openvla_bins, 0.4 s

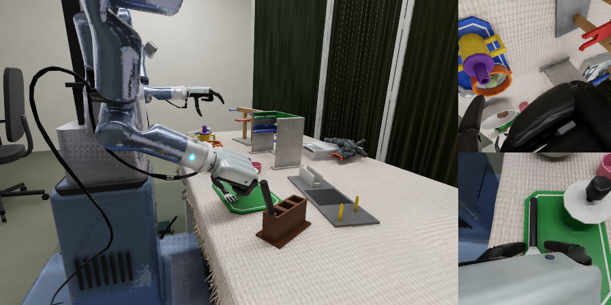R -2 83 610, -20 59 78, 94 -11 33, 23, tips -11 74 131, -10 121 137, -16 85 83, -34 84 78, -53 89 76. L -77 -200 1110, 54 82 -18, 84 -52 16, 104, tips 19 35 127, 20 156 135, 23 85 77, 39 86 69, 57 92 62. Camera 286, 0 -96 -28

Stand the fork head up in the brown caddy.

126 136 139 128 128 126 72 128 128 128 128 128 128 128 128 128 128 128 128 128 128 128 128 128 128 128 128 128 255 128 128 128 128 128 128 128 128 128 128 128 128 128 128 128
